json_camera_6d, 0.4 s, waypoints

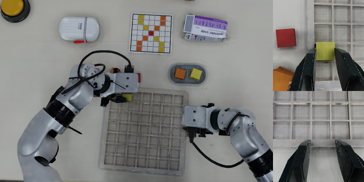R 134 80 843, -58 10 81, 8 -98 18, 35. L -29 11 854, 52 28 81, -9 96 -27, 24. Camera 864, -2 -18 -98
{"right": {"position": [0.134, 0.080, 0.843], "rotation": [-0.810, -0.167, -0.563, 0.080, -0.981, 0.176], "gripper": 0.035}, "left": {"position": [-0.029, 0.011, 0.854], "rotation": [0.849, -0.071, -0.524, -0.089, 0.957, -0.275], "gripper": 0.024}}

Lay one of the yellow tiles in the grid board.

{"right": {"position": [0.134, 0.083, 0.848], "rotation": [-0.813, -0.181, -0.554, 0.089, -0.978, 0.190], "gripper": 0.034}, "left": {"position": [-0.033, 0.008, 0.857], "rotation": [0.853, -0.071, -0.517, -0.087, 0.957, -0.275], "gripper": 0.014}}
